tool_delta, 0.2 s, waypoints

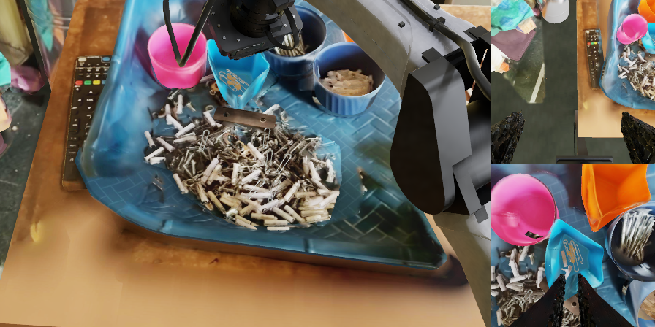R -8 617 576, -19 94 30, 90 5 42, 15. L -301 421 411, 2 90 45, 100 1 -6, 94. Camera 717, 0 84 55, 100 0 0

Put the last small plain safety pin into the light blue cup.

R487502433500504499540 L500500500
